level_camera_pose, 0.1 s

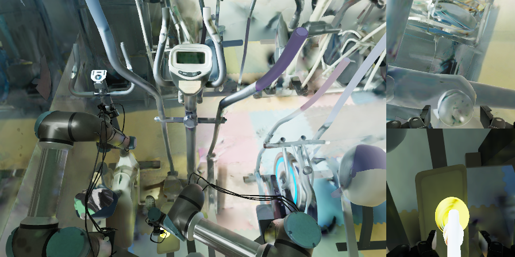R -241 1657 334, 0 100 0, -100 0 3, 64. L -576 1166 932, -25 56 79, 32 82 -48, 73. Camera 2043, -1 83 56, 100 1 0
R440914333500600500400500503064 L356791483475556579532582452073

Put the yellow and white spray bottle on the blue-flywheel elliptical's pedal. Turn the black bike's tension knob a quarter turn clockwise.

R441917333500600500400500503064 L356793484475556579532582451072
